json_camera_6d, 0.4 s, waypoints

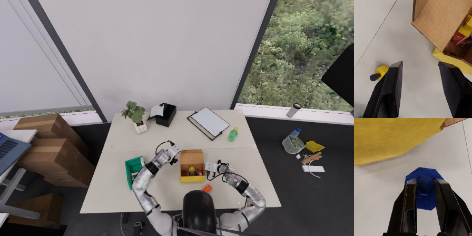R 217 318 973, -35 17 92, 23 -94 26, 17. L -15 246 919, 34 33 88, 60 65 -47, 38. Camera 1039, -1 -65 -76
{"right": {"position": [0.217, 0.318, 0.973], "rotation": [-0.909, -0.304, -0.286, 0.233, -0.938, 0.257], "gripper": 0.017}, "left": {"position": [-0.015, 0.246, 0.919], "rotation": [0.727, -0.687, -0.018, 0.598, 0.646, -0.474], "gripper": 0.038}}

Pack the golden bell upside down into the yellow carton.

{"right": {"position": [0.214, 0.286, 0.947], "rotation": [-0.963, -0.153, -0.221, 0.183, -0.975, -0.123], "gripper": 0.000}, "left": {"position": [-0.039, 0.240, 0.943], "rotation": [0.532, -0.833, -0.152, 0.770, 0.551, -0.321], "gripper": 0.043}}
